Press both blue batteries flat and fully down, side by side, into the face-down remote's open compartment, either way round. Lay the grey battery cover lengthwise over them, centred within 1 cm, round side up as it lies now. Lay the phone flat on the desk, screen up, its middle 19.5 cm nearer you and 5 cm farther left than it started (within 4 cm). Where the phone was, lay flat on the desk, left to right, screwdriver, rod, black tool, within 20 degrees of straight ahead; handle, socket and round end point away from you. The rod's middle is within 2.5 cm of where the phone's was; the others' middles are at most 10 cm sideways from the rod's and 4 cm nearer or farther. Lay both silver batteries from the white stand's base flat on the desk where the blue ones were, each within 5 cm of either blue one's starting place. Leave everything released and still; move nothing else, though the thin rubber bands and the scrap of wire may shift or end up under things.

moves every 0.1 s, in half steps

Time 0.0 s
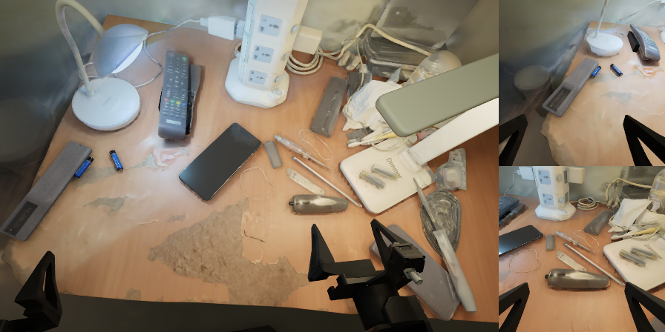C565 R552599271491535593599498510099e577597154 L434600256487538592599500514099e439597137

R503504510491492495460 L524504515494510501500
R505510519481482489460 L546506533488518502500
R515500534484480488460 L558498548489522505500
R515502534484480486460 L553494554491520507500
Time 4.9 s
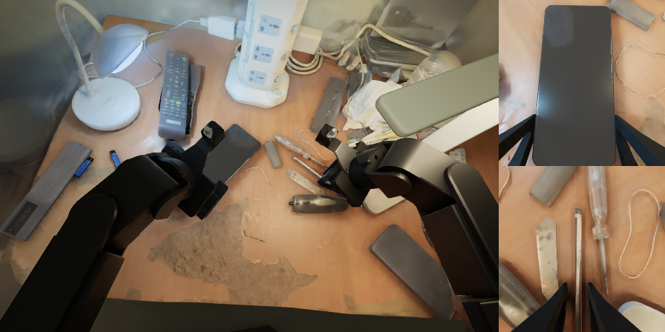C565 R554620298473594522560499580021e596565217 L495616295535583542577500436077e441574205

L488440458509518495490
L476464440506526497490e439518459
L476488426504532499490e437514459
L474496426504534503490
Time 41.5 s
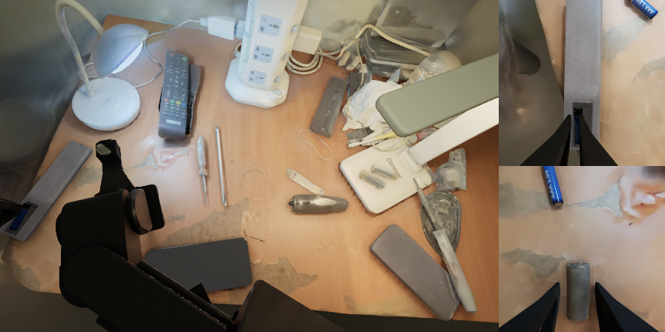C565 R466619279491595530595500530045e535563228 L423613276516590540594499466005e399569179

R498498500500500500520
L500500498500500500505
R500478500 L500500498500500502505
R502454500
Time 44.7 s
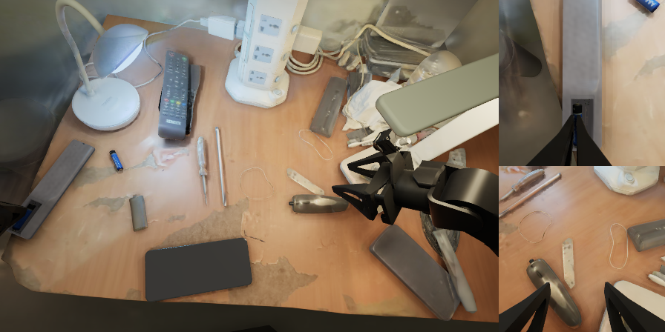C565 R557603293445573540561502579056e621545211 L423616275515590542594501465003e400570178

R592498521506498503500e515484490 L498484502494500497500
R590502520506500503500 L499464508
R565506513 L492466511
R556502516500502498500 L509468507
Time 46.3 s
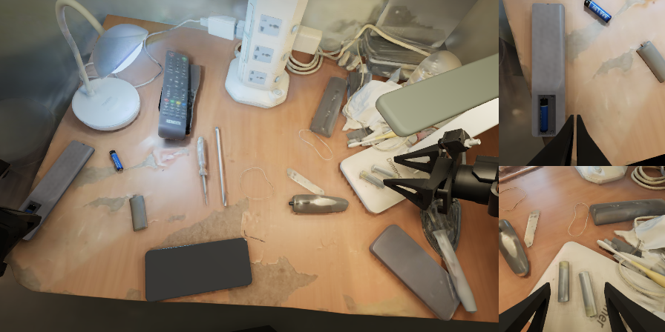C565 R582605299439567541555499583056e622540213 L434609271517590541594499465003e400572176

R496506501 L493508491
R496506499 L493508491
R496506499 L493508491
R496506499 L491508491
R496506499 L493508493
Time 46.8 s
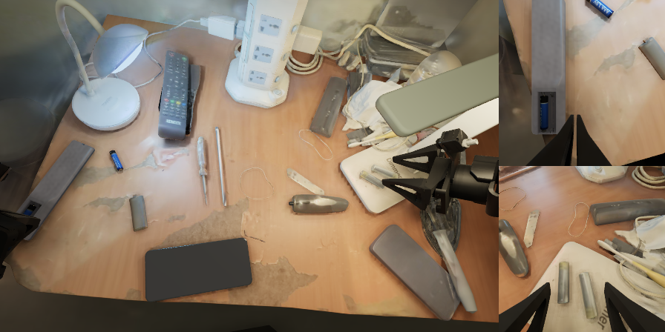C565 R582606299439567541555499583056e621540214 L433610270516590541594499465003e400572176

L496504497
hold
hold
R500500500500500500506 L512500516504484501528
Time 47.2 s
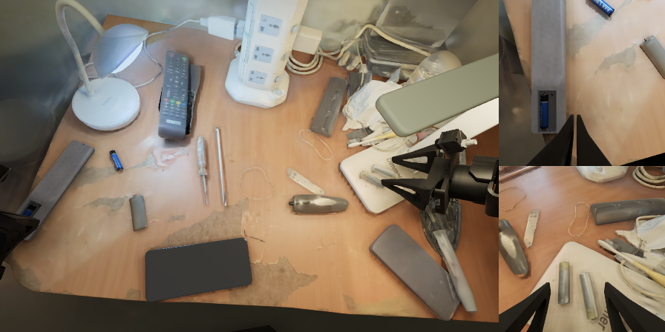C565 R581606299439567541555500583057e621540214 L431610270514590541595500468009e401572176

R500500500500500500506 L522500531508470501528
L553496538511470495514
L561492541513470496500
L551492539510470497500
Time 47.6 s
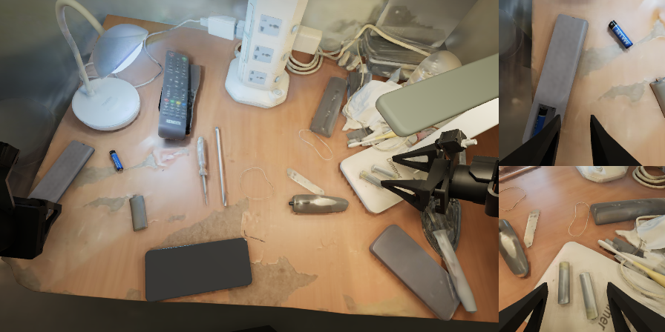C565 R581606299439567541555500583061e621540214 L436610277501587549600503494030e411578180

L545492540510470497500
L546492545510470497500
L544496546510468499500
L542492550510468499500
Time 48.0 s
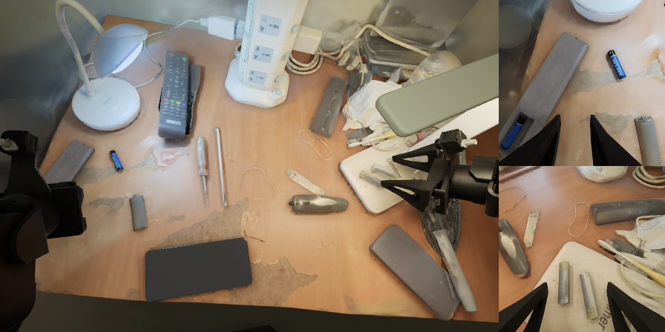C565 R581606299439567541555500583061e621540214 L443610283488583554598502519030e424582185

L541488552510468499500
L539488554510468499500
L541490552508468499500
L537498554508468501500
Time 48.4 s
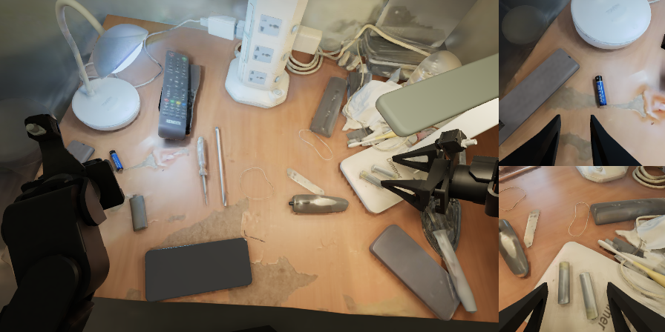C565 R581606299439567541555500583061e621540214 L450609291473578556590500543030e438582193

L537504555508470499500
L521504535502482498500
R496512499498504500500 L507516523498494500500
R494520501498506500500 L491522523e501482524
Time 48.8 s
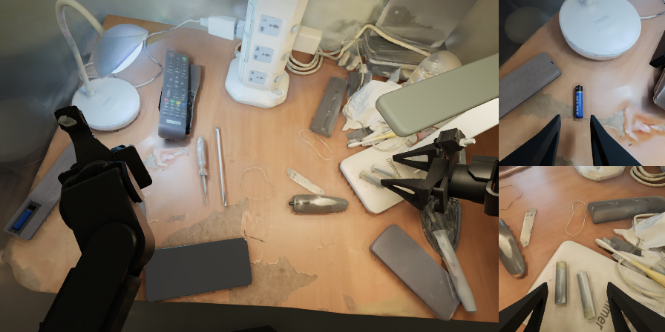C565 R582606300440568542556499583061e621540214 L455611296468576557586498551030e448580199

R488520498497506504500 L493526521e498478528
R491522495497506504500 L493508525499498504500
R497516494 L493498519
R497510495 L498498518
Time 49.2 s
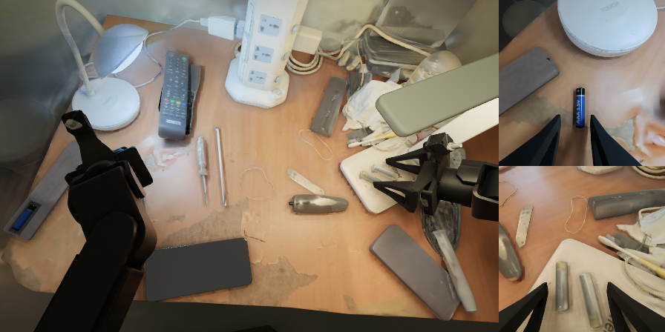C565 R580610300441568543559500581061e620542214 L453617298467577555585499553030e448579202

R496508499 L498500518
R496512499 L498502518
R498516498 L504500519
R500514498 L505500519e499480524
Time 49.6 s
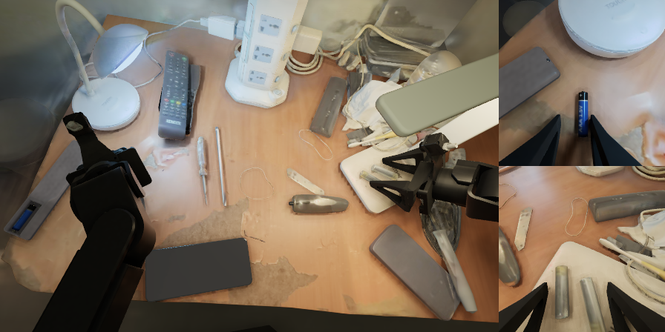C565 R579611300440567544559500581061e619543215 L452619299467577555584498554030e448578202

R500514498 L505500519e497480524
R503510496 L500500512499502506500
R503508496 L497500506
R503504496 L499500506
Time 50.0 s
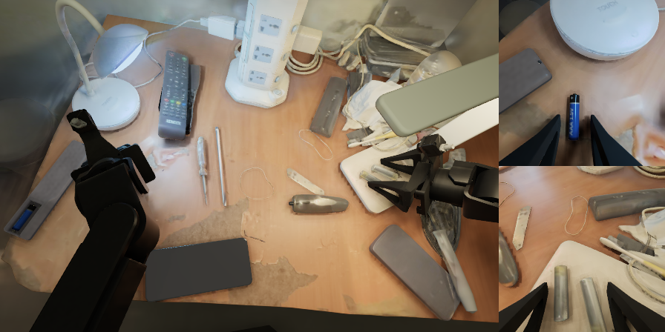C565 R579612300440567544559500581061e618543215 L454619301468577556585497553030e448576204

R503504496 L499500506
R503504496 L497500506
R503504496 L497500506
R503504496
R503504496
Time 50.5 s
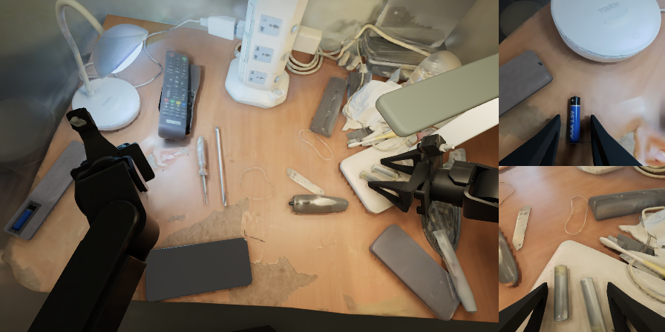C565 R579612300440567544559500581061e618543215 L453619301467577555585498553030e448576205

R502504498
hold
hold
hold
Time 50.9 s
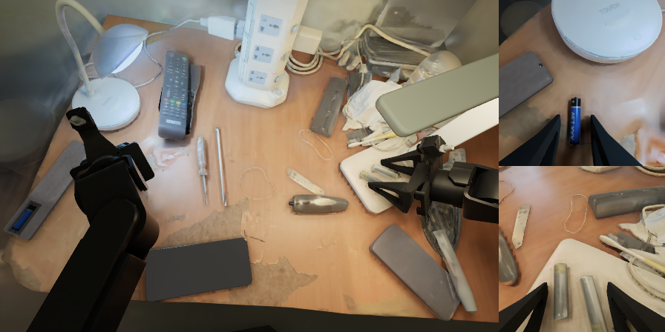C565 R579613300440567543559501581061e618543215 L453619301467577555584498554030e448576205

hold
L500500500500500500469
L500500500500500500469
L502498500500502500485
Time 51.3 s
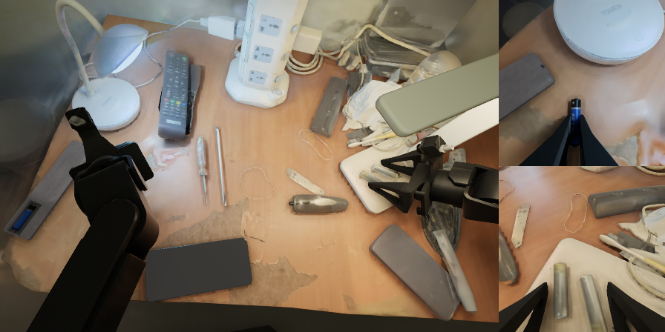C565 R580613300441568543559500580061e618543215 L452619301466576555584499554009e448576205

L502498500500502498491
L503474492500500498491
L506448485500500498491
L493438479508512501491e443508476
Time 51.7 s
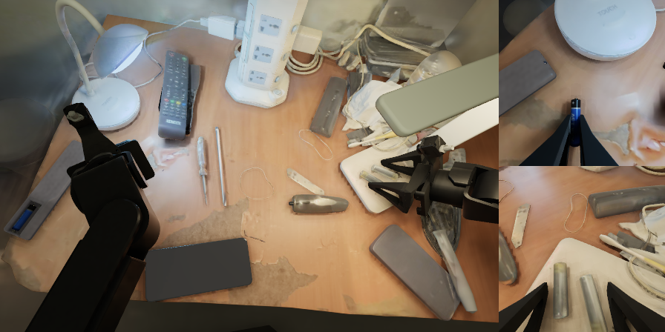C565 R580613300441568543559500580061e618543215 L454614300468579553585499553009e445576204

L474448466508520501491e415516458
L450472453505530505491
L456486452506538501491
L460488450506540499491
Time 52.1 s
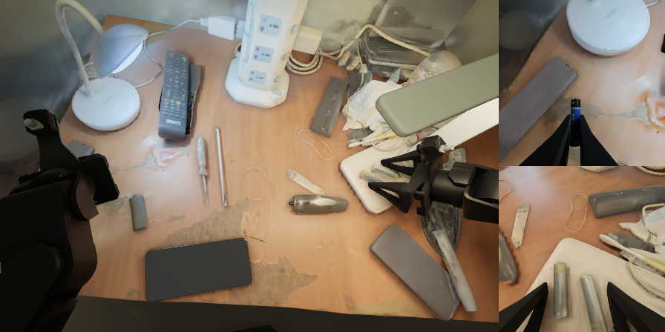C565 R580613300441568543559500580061e618543215 L446611292481578559595499532009e427578194

L458484452508538499491
L454482453508536501491
L452482451506536501491
L450482451504536501491
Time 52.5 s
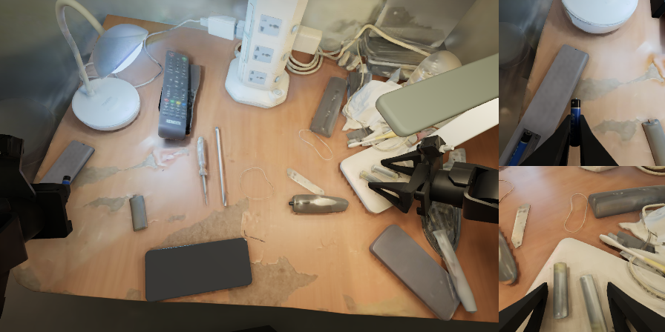C565 R580613300441568543559500580061e618543215 L438610283500578563600498503009e409576182

L448482453504536501491
L450484455506534501491
L455486458504528501491
L468492465502522500491
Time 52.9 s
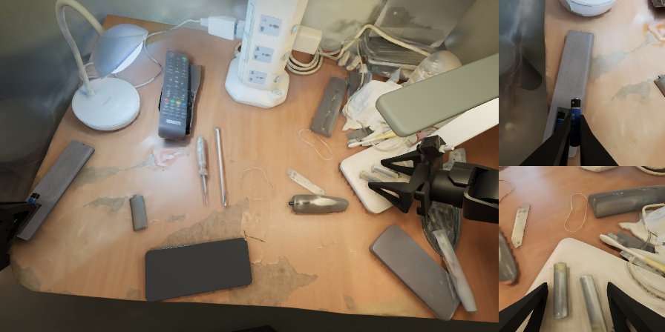C565 R580613300441568543559500580061e618543215 L429609275515577562598498479009e396569172

L479498477504518501491
L485508480502516500491
L481518479498512502491
L478522481498506502491
